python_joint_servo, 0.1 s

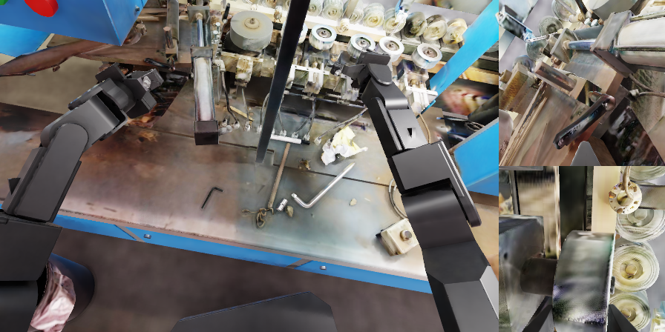R joints -66 24 37 -33 45 13 14, 780 -399 250, 95 -26 -20, 20 -4 98, 32. L joints 70 -35 -59 67 19 -23 -12, 690 182 320, 83 -50 -26, -50 -45 -74, 0. Camera 230 88 766, 42 -16 -89, -18 -98 9
right.servo_j([-1.146, 0.424, 0.644, -0.582, 0.782, 0.234, 0.236])
right.gripper.move(0.032)
left.servo_j([1.217, -0.613, -1.024, 1.178, 0.333, -0.407, -0.216])
left.gripper.move(0.000)

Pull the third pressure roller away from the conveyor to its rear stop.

right.servo_j([-1.119, 0.436, 0.632, -0.645, 0.764, 0.257, 0.259])
right.gripper.move(0.024)
